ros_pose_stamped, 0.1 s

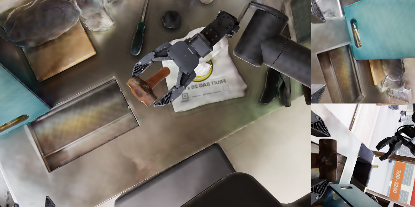R 360 -34 186, -18 93 -33, 95 25 19, 78. L 262 327 169, 77 -23 -60, -29 -96 0, 108. Camera 202 11 944, 15 -8 -99, -46 -89 0
right_pose: {position: {x: 0.3603, y: -0.0336, z: 0.1863}, orientation: {x: -0.451, y: -0.680, z: -0.412, w: 0.406}}
right_gripper: {position: 0.0783}
left_pose: {position: {x: 0.2621, y: 0.3271, z: 0.1690}, orientation: {x: 0.885, y: -0.129, z: 0.443, w: 0.065}}
left_gripper: {position: 0.1080}

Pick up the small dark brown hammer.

right_pose: {position: {x: 0.3526, y: 0.0009, z: 0.2394}, orientation: {x: -0.452, y: -0.548, z: -0.480, w: 0.515}}
right_gripper: {position: 0.0373}
